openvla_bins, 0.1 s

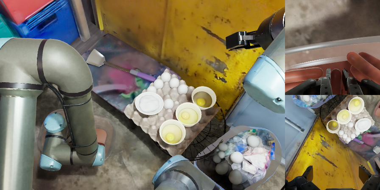R 258 -120 635, -2 -1 100, -100 6 -2, 87. L -316 243 1223, -1 46 89, -94 -30 15, 25. Camera 1232, 1 -46 -89

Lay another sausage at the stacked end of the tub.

128 128 128 128 128 128 254 128 129 130 128 128 128 74
